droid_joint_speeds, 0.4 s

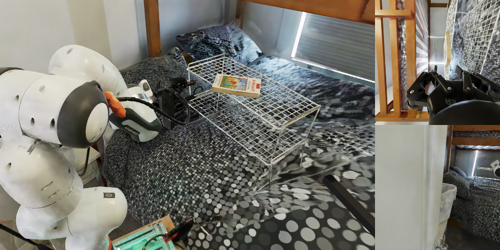R joints -19 -17 -26 -149 -134 120 53, 502 315 390, 99 11 1, 0 2 -100, 62. Camera 67 -483 923, 36 70 -61, 89 -46 0

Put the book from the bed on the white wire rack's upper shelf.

[0.00, -0.02, -0.01, -0.01, -0.02, 0.02, 0.02, 0.30]
